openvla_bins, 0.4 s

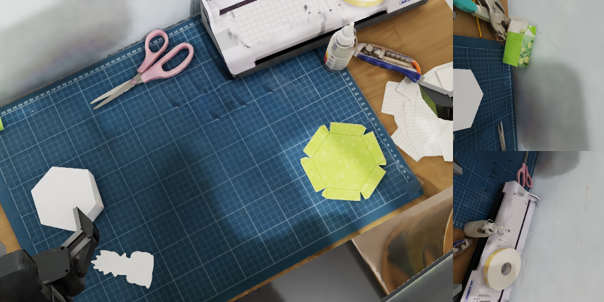R 270 -120 654, -58 -42 70, 69 -70 16, 107. L -264 96 728, -34 -70 62, 93 -36 11, 107. Camera 836, 0 -22 -98

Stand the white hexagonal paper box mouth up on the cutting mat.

128 128 128 128 128 128 255 139 127 131 157 121 135 255
